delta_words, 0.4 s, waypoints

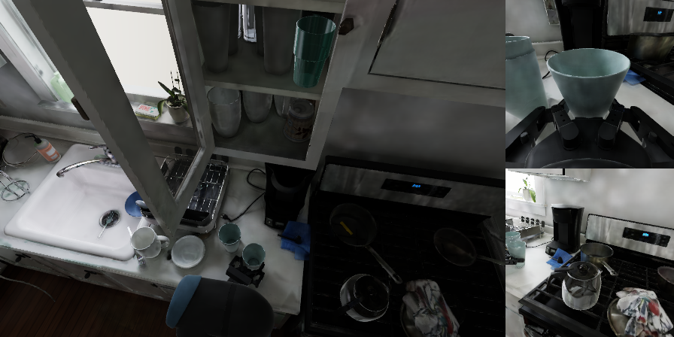R 11 1083 342, 49 37 79, 85 1 -52, 65. Camera 1131, 0 80 60, 100 0 0

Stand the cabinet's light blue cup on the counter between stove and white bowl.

R up 1 tipaway 0 close 34
